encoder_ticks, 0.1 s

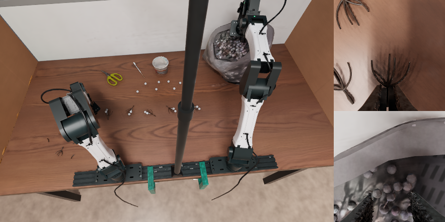R joints -10 127 129 -45 1 1, 591 -361 262, 72 -15 -68, -20 -98 0, 32. L joints 23 100 50 -20 -8 -18, 311 416 31, 26 27 -93, 69 -73 -2, 1. Camera -199 43 879, 51 -3 -86, -8 -100 -2
1935,3488,3516,1539,2054,2059,32,2308,3182,2616,1822,1961,1843,1

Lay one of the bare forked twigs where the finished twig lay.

1935,3488,3516,1539,2054,2059,32,2303,3160,2626,1824,1956,1840,1
